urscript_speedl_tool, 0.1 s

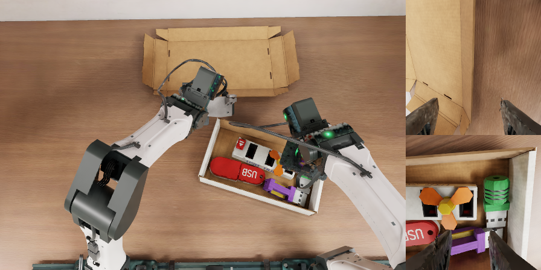R 223 777 217, 9 99 14, 92 -3 -40, 34. L -29 815 409, -1 82 57, 1 57 -82, 60. Camera 886, -1 94 35, 100 1 0

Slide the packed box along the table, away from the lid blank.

speedl(in_tool([-0.028, 0.103, -0.004, -0.02, -0.25, -0.06]), a=5) # right
rq_move(162) # right
speedl(in_tool([0.000, 0.000, 0.000, 0.00, 0.00, 0.00]), a=5) # left
rq_move(92) # left
